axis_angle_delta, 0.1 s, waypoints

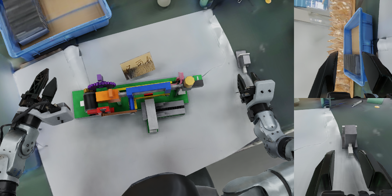R 264 -344 30, 93 -14 -35, -17 -98 -4, 34. L 382 180 187, 81 -52 -27, -32 -2 -95, 36. Camera 155 4 824, 17 -5 -98, -30 -95 0

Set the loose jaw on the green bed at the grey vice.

right position: 0.1 -0.5 0.1; rotation: -0.88 0.41 0.23 1.6; gripper: 3.3
left position: -0.1 0.4 0.1; rotation: -0.16 -0.99 0.00 0.9; gripper: 3.6
